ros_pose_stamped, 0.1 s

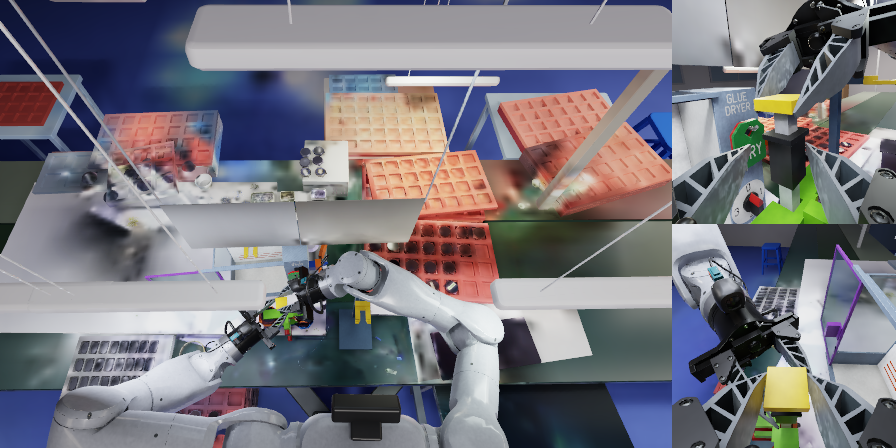R 328 195 331, -13 81 -57, 99 15 -1, 30. L 333 197 285, 70 -71 -1, -71 -70 -5, 45. Camera 30 56 1284, 49 0 -87, 1 -100 1
right_pose: {position: {x: 0.3276, y: 0.1954, z: 0.3315}, orientation: {x: -0.580, y: -0.670, z: -0.300, w: 0.353}}
right_gripper: {position: 0.0299}
left_pose: {position: {x: 0.3332, y: 0.1972, z: 0.2851}, orientation: {x: 0.650, y: -0.290, z: 0.655, w: 0.254}}
left_gripper: {position: 0.0447}

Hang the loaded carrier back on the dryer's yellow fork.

right_pose: {position: {x: 0.3276, y: 0.1954, z: 0.3313}, orientation: {x: -0.580, y: -0.670, z: -0.300, w: 0.353}}
right_gripper: {position: 0.0000}
left_pose: {position: {x: 0.3303, y: 0.1940, z: 0.2876}, orientation: {x: 0.674, y: -0.186, z: 0.695, w: 0.168}}
left_gripper: {position: 0.0439}
